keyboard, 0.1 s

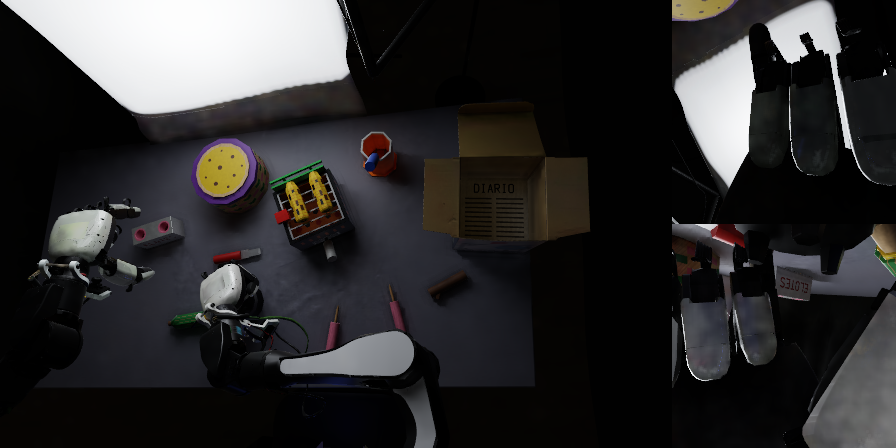R -375 840 33, -48 86 -16, 32 1 -95, 93, tips 34 133 69, 38 10 77, 22 73 5, 37 71 -9, 48 71 -25. L -512 667 136, 59 76 26, -26 -13 96, 93, tips 39 -133 72, 39 -12 78, 22 -72 11, 34 -72 -3, 47 -70 -18. Camera 867, -19 96 22, 98 20 0

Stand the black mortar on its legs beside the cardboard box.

-
